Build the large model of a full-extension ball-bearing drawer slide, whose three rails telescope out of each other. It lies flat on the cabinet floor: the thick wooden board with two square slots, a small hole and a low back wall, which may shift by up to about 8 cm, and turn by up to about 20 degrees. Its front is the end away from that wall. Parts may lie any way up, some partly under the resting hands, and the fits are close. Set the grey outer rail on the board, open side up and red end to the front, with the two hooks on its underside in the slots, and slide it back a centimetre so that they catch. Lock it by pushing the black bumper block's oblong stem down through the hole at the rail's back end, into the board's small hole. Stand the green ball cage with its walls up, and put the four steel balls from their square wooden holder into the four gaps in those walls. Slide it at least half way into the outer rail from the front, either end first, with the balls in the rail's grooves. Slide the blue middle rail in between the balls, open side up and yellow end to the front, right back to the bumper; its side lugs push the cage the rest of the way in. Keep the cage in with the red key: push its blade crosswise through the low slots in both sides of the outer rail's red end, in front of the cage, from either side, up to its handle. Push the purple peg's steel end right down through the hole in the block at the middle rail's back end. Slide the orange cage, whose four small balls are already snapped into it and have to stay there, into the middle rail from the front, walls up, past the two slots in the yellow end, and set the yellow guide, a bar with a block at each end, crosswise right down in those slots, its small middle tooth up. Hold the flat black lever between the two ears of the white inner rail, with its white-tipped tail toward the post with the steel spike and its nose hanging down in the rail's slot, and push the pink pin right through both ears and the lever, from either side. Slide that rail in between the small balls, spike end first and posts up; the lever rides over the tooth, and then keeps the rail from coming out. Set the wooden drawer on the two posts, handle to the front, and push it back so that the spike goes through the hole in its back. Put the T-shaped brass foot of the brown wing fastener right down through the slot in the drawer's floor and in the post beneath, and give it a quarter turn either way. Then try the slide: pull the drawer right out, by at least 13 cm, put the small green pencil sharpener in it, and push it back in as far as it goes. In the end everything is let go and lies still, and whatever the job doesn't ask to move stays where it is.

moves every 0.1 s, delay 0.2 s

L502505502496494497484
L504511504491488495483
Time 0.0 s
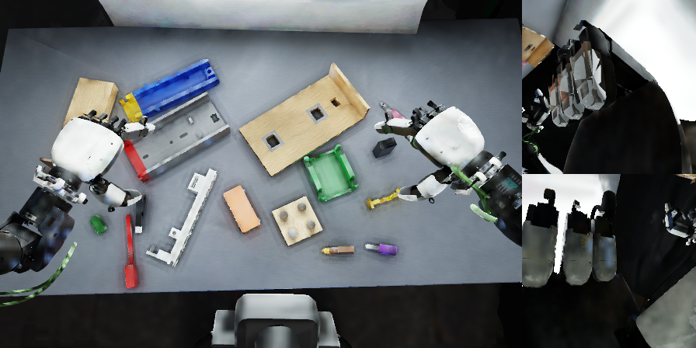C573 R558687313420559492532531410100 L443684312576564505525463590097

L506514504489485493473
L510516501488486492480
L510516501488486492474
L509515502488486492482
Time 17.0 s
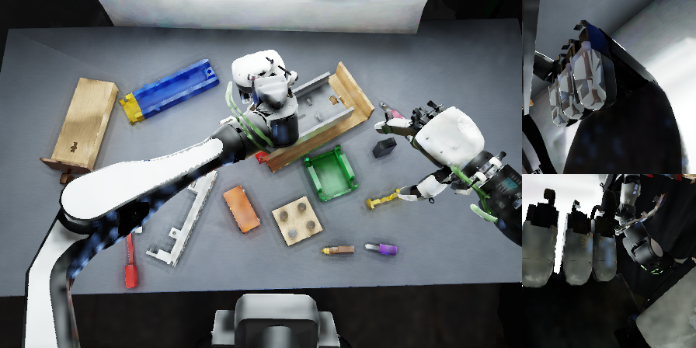C573 R558687313420559492532531410100 L508701349564575515463514592007

L506505502
L507504502
L507504502
L506502502
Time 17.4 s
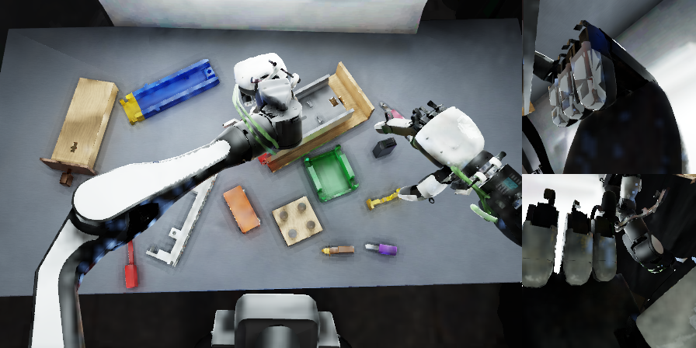C573 R558687313420559492532531410100 L509704349564576515461514591007

L503500501
L502498502
L502497502
L501497502
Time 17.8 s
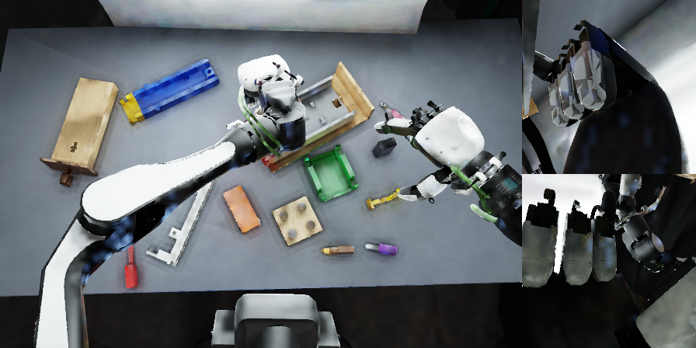C573 R558687313420559492532531410100 L510705349564575515462514591007

L501498502
L501498501
L501498501
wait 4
L500502501
L500504503499499499498
L500505502
L500506500
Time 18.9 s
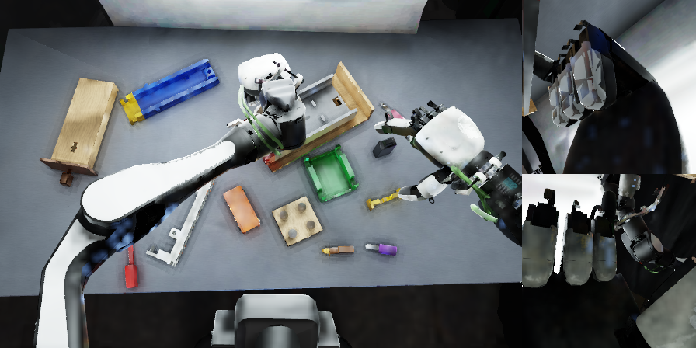C573 R558687313420559492532531410100 L511705350564575516461514591007

L501505498
L502504497
L501503498
L499503500
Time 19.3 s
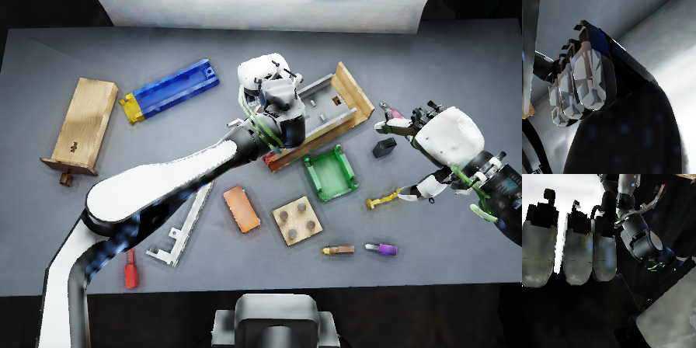C573 R558687313420559492532531410100 L511706350564575516461515591007

L499503500
L500503501
L500504500
L501505499
L501506499
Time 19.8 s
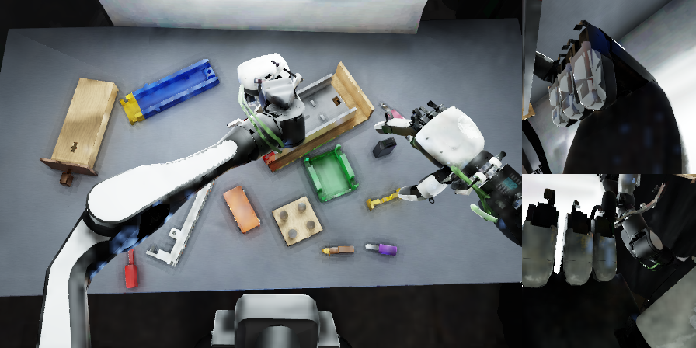C573 R558687313420559492532531410100 L511706350565575516460515591007

L501508499
L501507499
L502505499
L502504499
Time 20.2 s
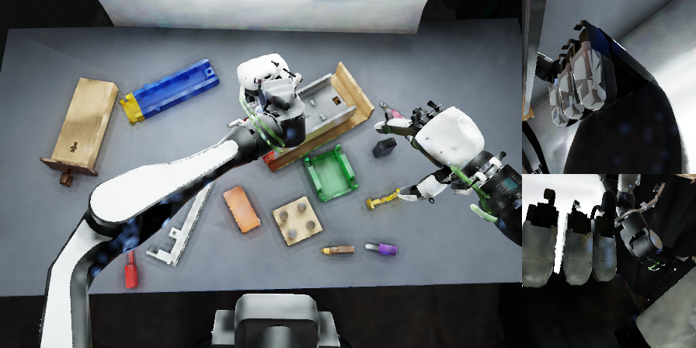C573 R558687313420559492532531410100 L510707351564575516460515590006

L502504499
L502504499
L502504498
L502503498
L502502498
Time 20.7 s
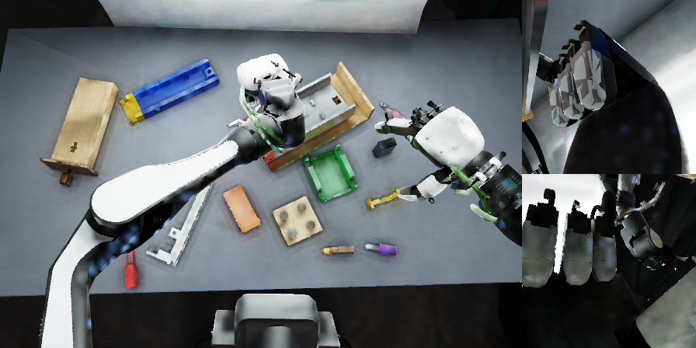C573 R558687313420559492532531410100 L510707351564575516460515590006

L502502498
L502502498
L501501499
L501501499
L502501499
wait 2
L501500498
L500500497
L501500498
L502500499
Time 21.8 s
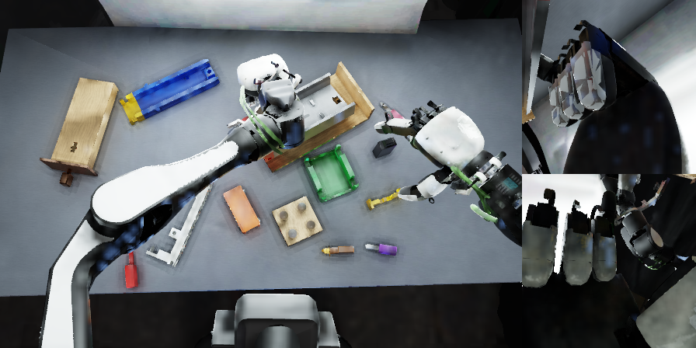C573 R558687313420559492532531410100 L510708351564575516460514591006

L501500498
L500501498
hold
L501500498
L501500498
L501500498
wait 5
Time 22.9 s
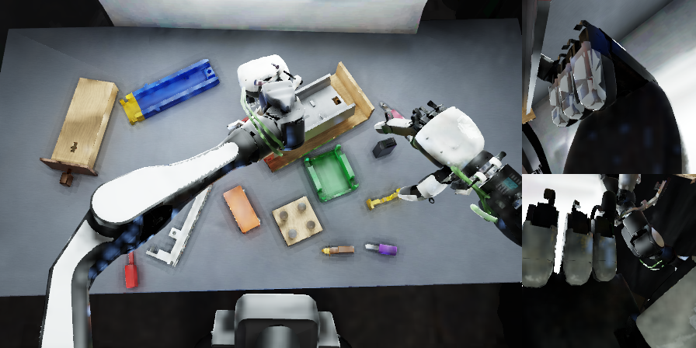C573 R558687313420559492532531410100 L510708351564575517460514591006

hold
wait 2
L499499501503500502498
L499499501505499503498
L500498501507499504498
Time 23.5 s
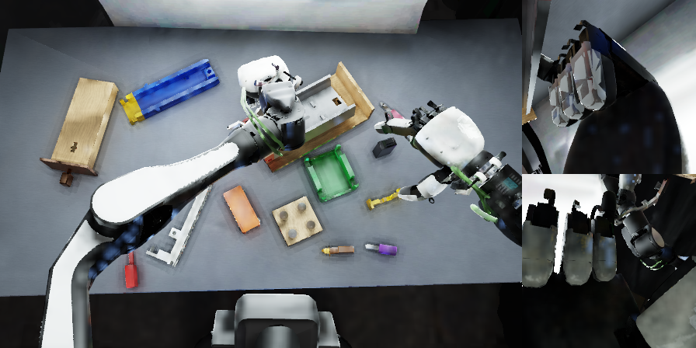C573 R558687313420559492532531410100 L510708350564575517460514591006

L500498501508500505498
L500498501505500503498
hold
hold
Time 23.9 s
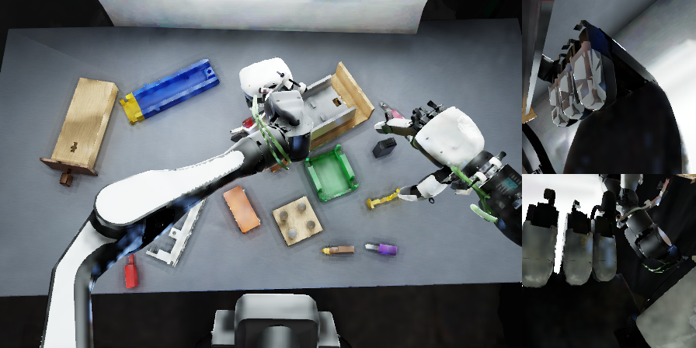C573 R558687313420559492532531410100 L511708350561576523458505591006

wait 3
L498499502500499501498
L497499503500498501498
L498499502502498502498
L499500501504499503498
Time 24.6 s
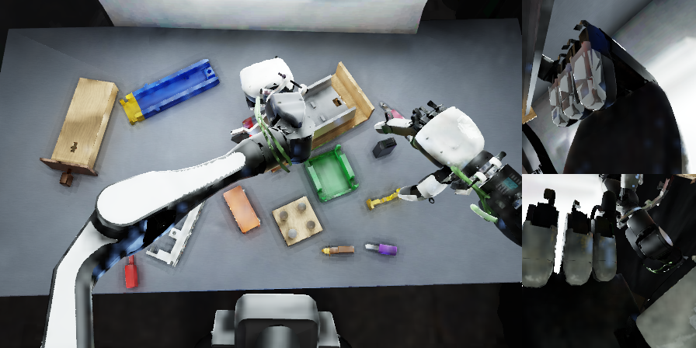C573 R558687313420559492532531410100 L511708350560577524458504591006

L499500501506500503498
L499500500507500504498
L500501500506500504498
L500503499505500503498
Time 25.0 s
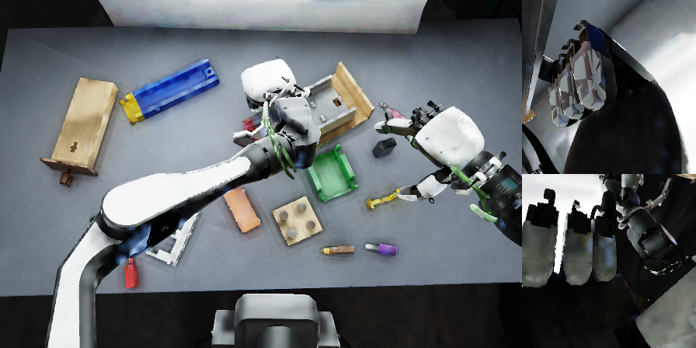C573 R558687313420559492532531410100 L511707350557577529457497590006

L500503499
L500502499
L500501500
hold
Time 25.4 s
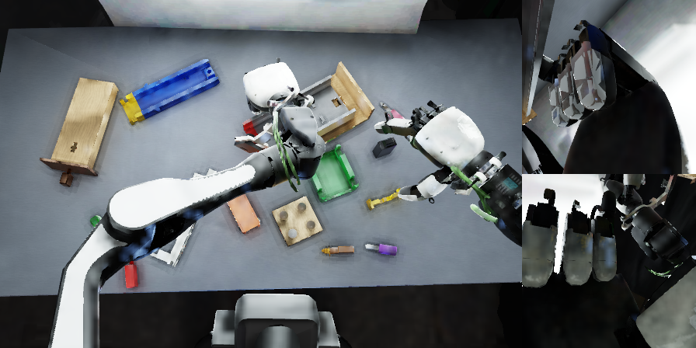C573 R558687313420559492532531410100 L510708350554577534457490590006

L499500500501499503498
L499500500502499506498
L499500501503499505498
L500500501502499503498
L501500501
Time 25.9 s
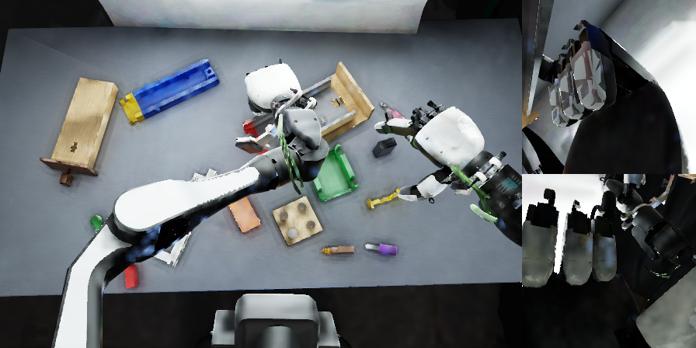C573 R558687313420559492532531410100 L511708350551578535457488590006

L503499502
L505499503500500500498
L505499504
L506499504500500498498
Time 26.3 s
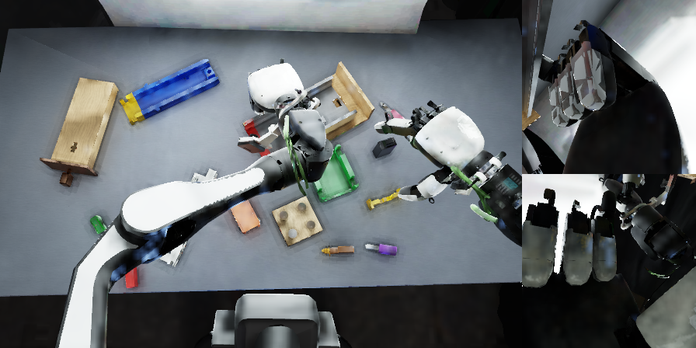C573 R558687313420559492532531410100 L511708351549579536457486589006

L507499504
L505499503
L503499502
L501499501
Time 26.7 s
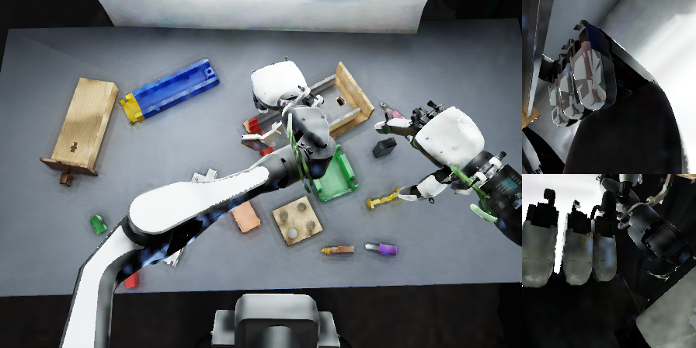C573 R558687313420559492532531410100 L513708352550579536458486590006

hold
hold
L501499501
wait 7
R512493506 L501500501500500500516
R524486511 L501500501500500500516
R531483515 L502500500500500499512
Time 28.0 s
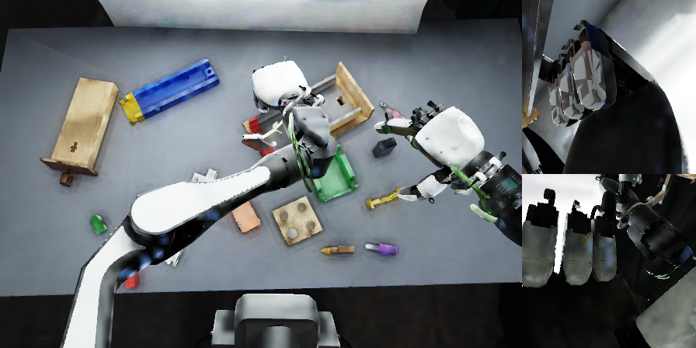C573 R558686313419558491532530410100 L513708352550579536457487589006

R533481517503500498500 L497496499499499501507
R533481516502500498500 L494491499499499502506
R534482516502500498500 L495488499499499502505
R524487511502500498500 L495491500
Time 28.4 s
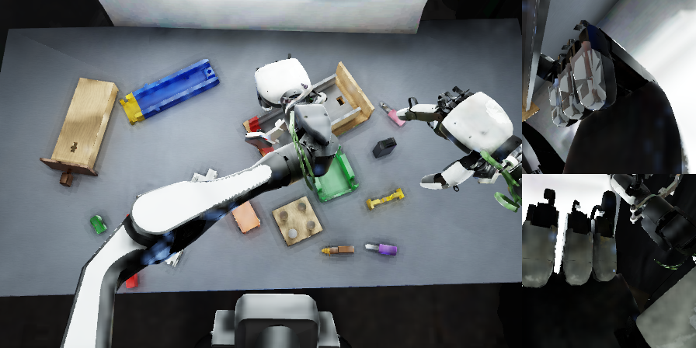C573 R568681318419557491531530410100 L515707352552578535458487590011

R523487511502499498500 L495491501
R526484512 L494489500
R533483516 L494487500
R523488511 L495490501
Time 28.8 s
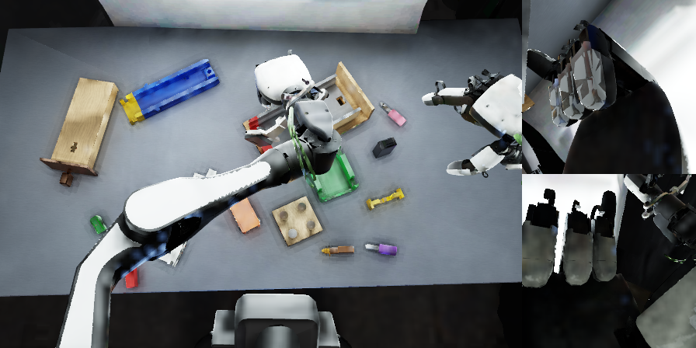C573 R578675322419558491532531410100 L515703352552578535458488590012

R522489511 L500488499500499500505
R525487511 L507483496500499499505
R526488512 L508482496
R516493509502500498500 L515487494501500499510
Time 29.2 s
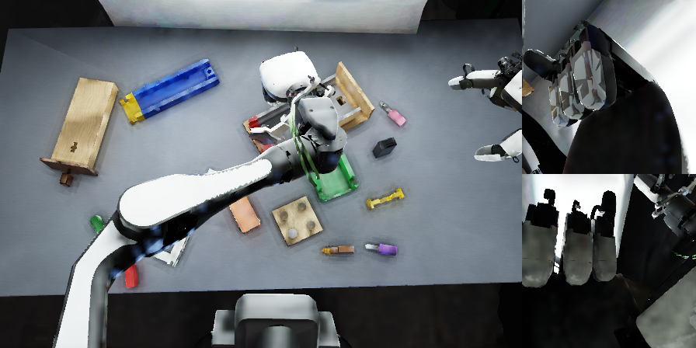C573 R588669326419558491532531410100 L519699350554577534459490590012

R505499502 L522493490500501497510
R500502499 L527496487499502497508
R499502499 L528498485499502497513
L529499485500501497512
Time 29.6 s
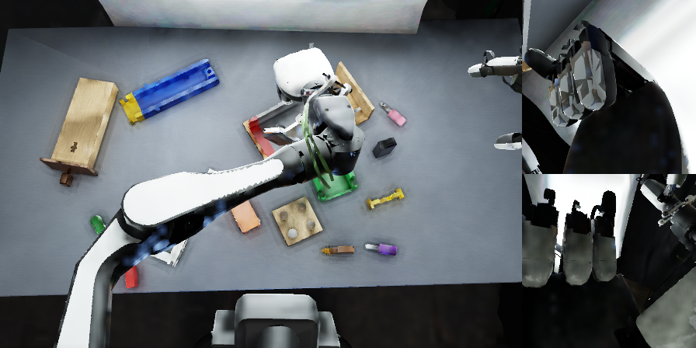C573 R593666329420560492533532411100 L527693348558574533459491591017

L526499486500501498510
L525500485500501498514
L526500485499500497513
L524500485499500497510
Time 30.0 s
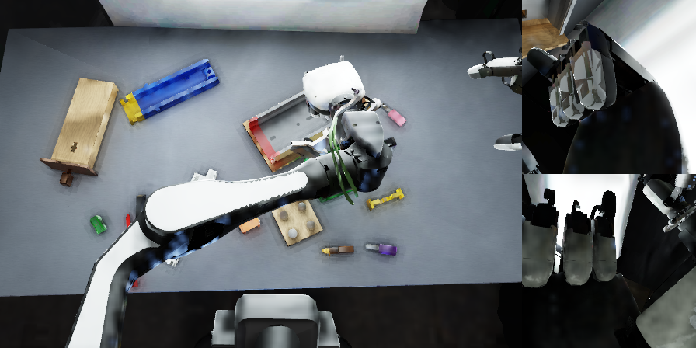C573 R593666329420560492533531411100 L541693341565570530463494593025

L524501485500500497512
L521502485500500498511
L516503487499500499509
L512502491500500500507
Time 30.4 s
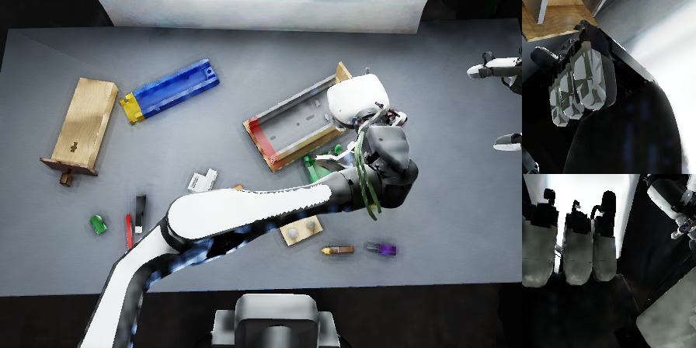C573 R593666329420560492533531411100 L553692334570566528465498594033

L503502497500499501506
L500506499500499501505
L499508500500499501505
L497509501500498501505
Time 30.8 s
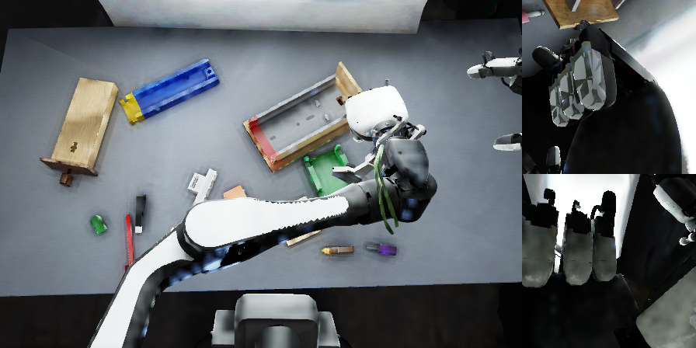C573 R593666329420560492533532411100 L560692329573564525467500594037

L496509500
L497508500
L498507501501499502500
L497507501501499501500
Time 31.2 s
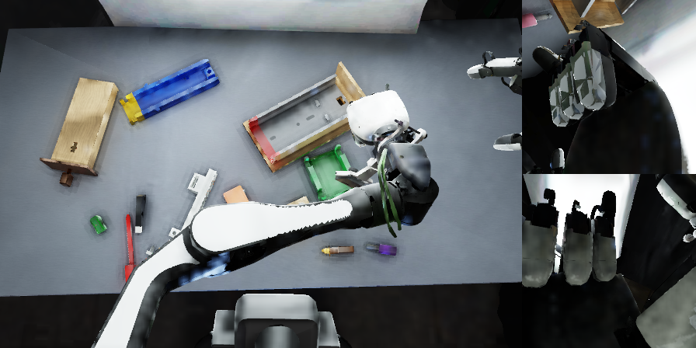C573 R593666329420560492533532411100 L562695328573563526466501594038

L496506501
L494505503
L493503505
L492502505
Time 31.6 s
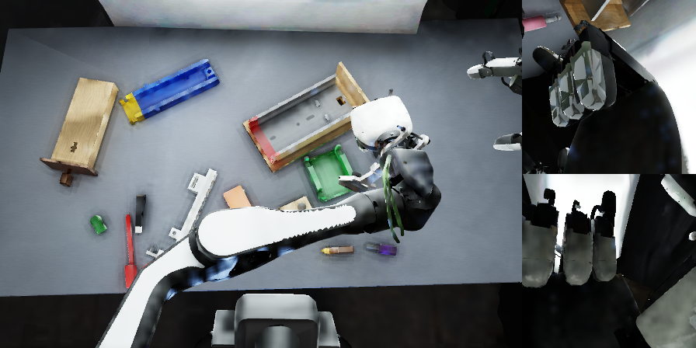C573 R593666329420560492533532411100 L564697326574562525467502594038

L491501505
L491502505
L493502504
L495501503
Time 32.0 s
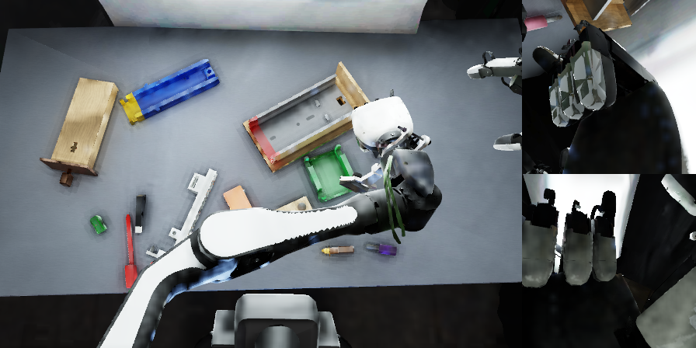C573 R593666329420560492533532411100 L564697326574562525467501594038

L496500503
L498500502
hold
hold
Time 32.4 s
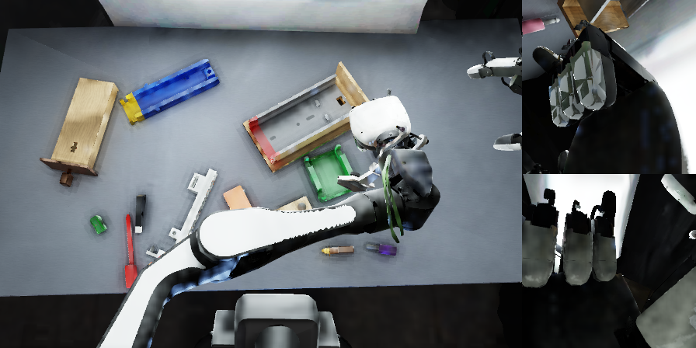C573 R593666329420560492533532411100 L563697327573563526466501594038

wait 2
L497508501500499501500
L495514502500498501500
L495514501
L499512499
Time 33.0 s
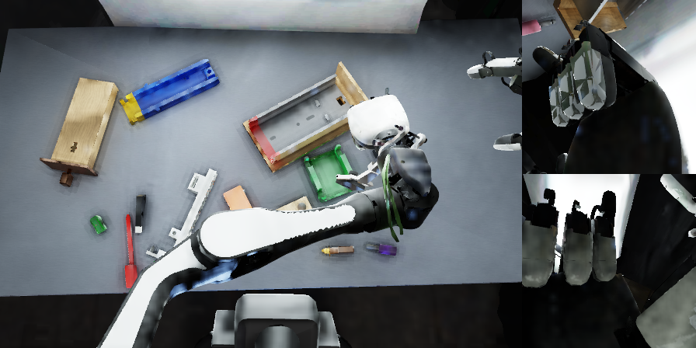C573 R593666329420560492533532411100 L561699328572564528465500594038

L503510498
L504505498
L503505498
L502507499
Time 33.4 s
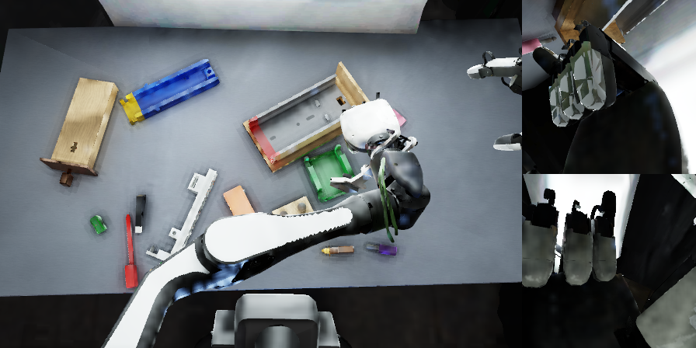C573 R593666329420560492533532411100 L560704329571564528463500593038

L502508499
L502508498
L503507498
L503507498
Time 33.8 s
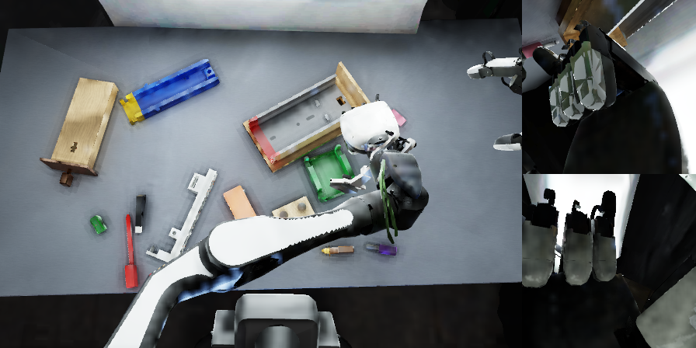C573 R593666329420560492533532411100 L560706329571564528463500593038

L502505498499500500460
L502502498499500500460
L502501499500500499476
L502500499500500499487
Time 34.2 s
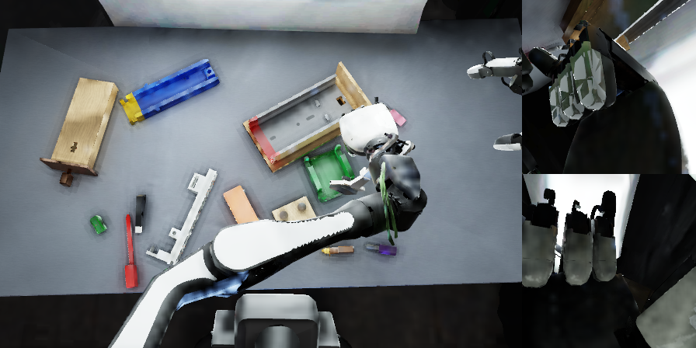C573 R593666329420560492533532411100 L560708329571564528463500593022

L502500499500501500487
L502500499500501500487
L502500499
hold
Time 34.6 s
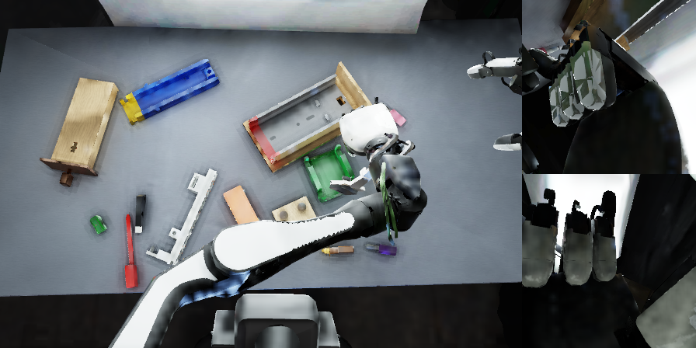C573 R593666329420560492533532411100 L560708329571564528463500593018

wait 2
L500488499499499498490
L499476498498497496490
L496472498496494491490
L492472500495490488490
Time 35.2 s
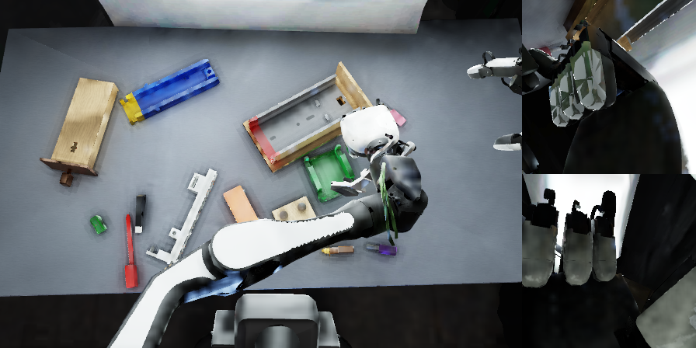C573 R593666329420560492533532411100 L561707327572564527463502593018

L487480500494488487490
L487486498493488487490
L488488497493489486490
L489488497493489486490
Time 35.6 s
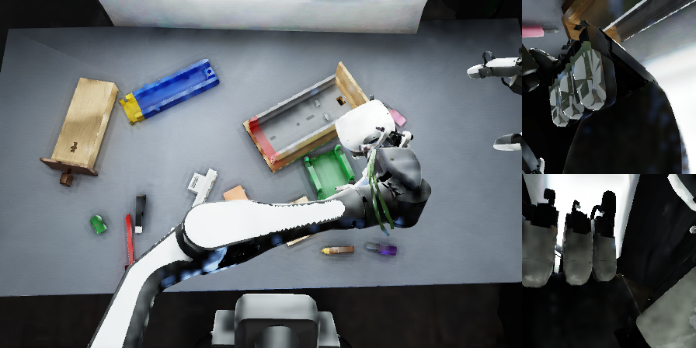C573 R593666329420560492533532411100 L560697325579552532453517587018

L489487497493489486490
L489487498493489486490
L489487497493490487490
L489488497493489487490
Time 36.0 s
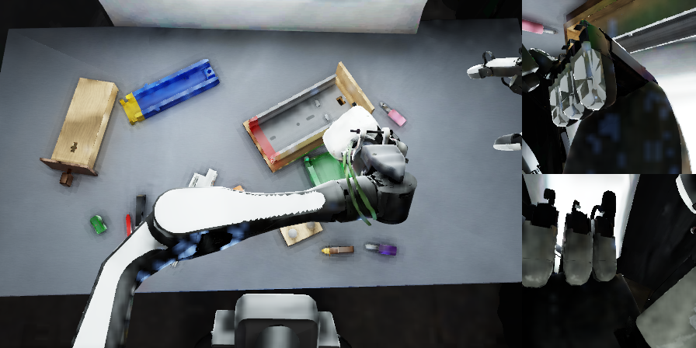C573 R593666329420560492533532411100 L558693323583539540446536576018

L489487497493489486490
L489487496493490486490
L489488496493490486490
L489488496493489486490
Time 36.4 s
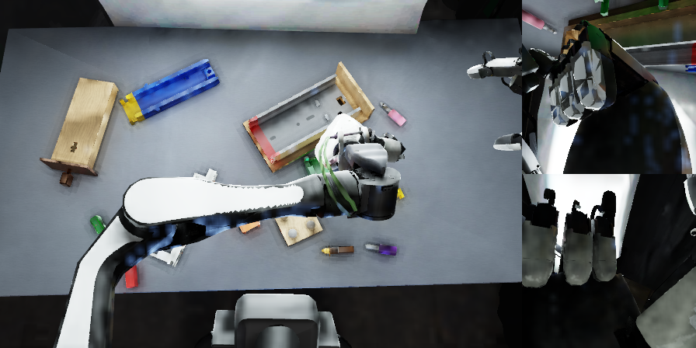C573 R593666329420560492533532411100 L555688320583527549445555563018

L491488496493489486490
L491487495493490486490
L491487495493490486490
L491487495493490486490
